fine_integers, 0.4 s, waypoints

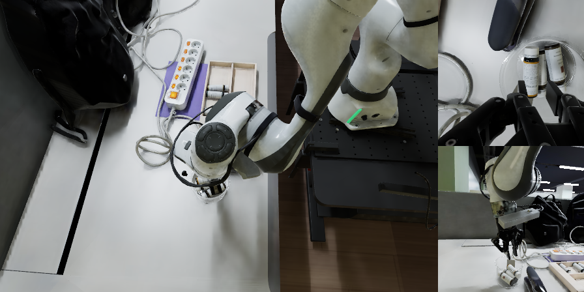R 436 283 107, 8 -22 -97, -33 92 -24, 28. Camera 383 585 875, 4 -45 -89, -100 -7 -1
43609,28292,10746,-5259,30354,-3641,2792

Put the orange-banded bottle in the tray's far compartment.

44188,27198,3932,-5419,30286,-3745,2787
